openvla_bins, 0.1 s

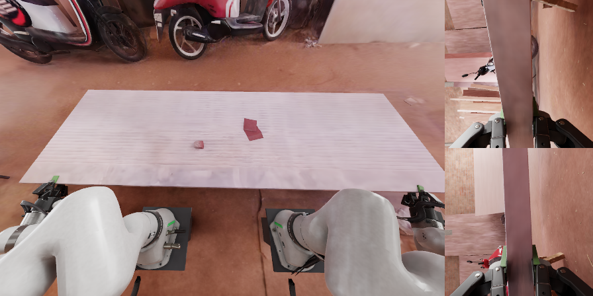R 1060 223 682, 41 -81 43, 0 47 88, 32. L -921 174 703, -6 -90 44, -4 44 90, 32. Camera 694, 0 -45 -89

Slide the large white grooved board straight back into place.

127 129 129 128 128 129 1 127 126 130 128 127 128 0
